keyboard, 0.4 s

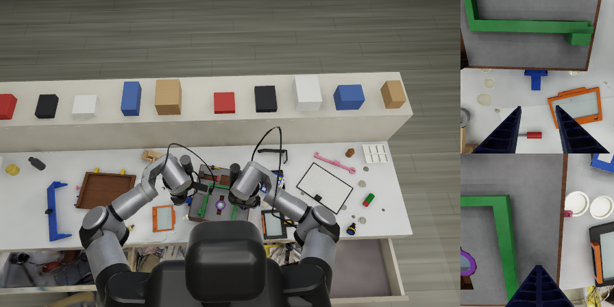R 62 1268 344, -1 100 0, 98 1 -18, 2. L -181 1226 383, 4 100 2, -14 3 -99, 42. Camera 1341, 1 91 42, 100 -1 0

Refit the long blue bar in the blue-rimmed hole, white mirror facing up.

L> d4 f19 w1 k1 e1 j1 x1
